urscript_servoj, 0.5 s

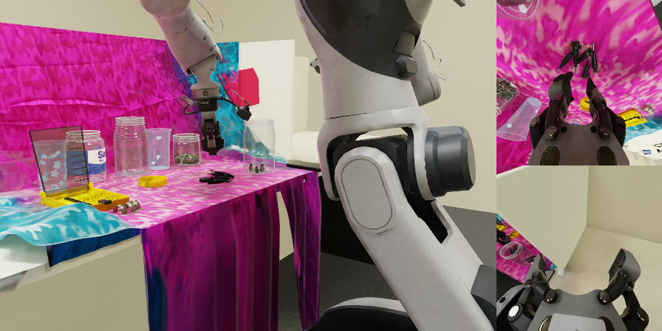R joints -96 -69 149 -117 -13 -47 73, 351 -452 340, 89 37 -28, 37 -93 -3, 121. L joints 3 -59 19 -94 71 -57 -22, 360 105 90, -5 -11 -99, -66 75 -5, 23. Camera -429 1017 274, 58 -79 -19, -81 -59 0
servoj([-1.6789, -1.2108, 2.6039, -2.0465, -0.2211, -0.8214, 1.2747]) # right
rq_move(0) # right
servoj([0.0469, -1.0245, 0.3401, -1.6342, 1.2325, -0.9890, -0.3878]) # left
rq_move(206) # left

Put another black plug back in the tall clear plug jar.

servoj([-0.0456, -1.0917, 0.5109, -1.6187, 1.3878, -0.9408, -0.2432]) # left
rq_move(205) # left
